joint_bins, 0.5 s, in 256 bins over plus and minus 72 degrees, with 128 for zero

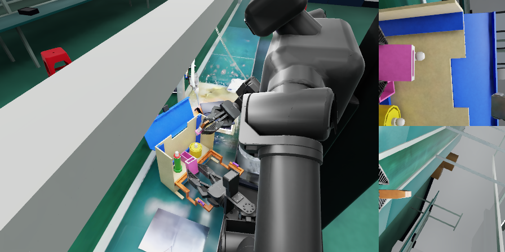R joints 23 -51 38 -134 9 -17 5, 211 61 299, 37 93 5, 84 -36 40, 10. L joints 16 62 -67 -109 6 -37 47, 214 124 136, 88 -46 -13, -47 -88 -4, 40. Camera 47 545 788, 29 -67 -69, -92 -40 0

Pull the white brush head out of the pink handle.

121 105 107 120 145 124 130 0 129 164 125 83 163 151 108 67
